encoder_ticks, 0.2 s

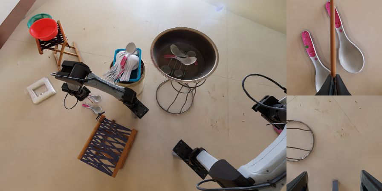R joints -3 78 96 -82 0 0, 287 -246 659, 44 -2 -90, -6 -100 -1, 59. L joints 120 145 70 -2 8 27, -186 601 186, 1 27 -96, 100 3 2, 4. Camera -133 11 1169, 25 24 -94, 69 -72 0
2010,2937,3138,1120,2045,2053,59,3413,3695,2848,2020,2143,2360,4

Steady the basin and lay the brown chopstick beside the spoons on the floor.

1918,2921,3151,1089,2001,1923,60,3397,3869,2926,2176,2088,2174,0
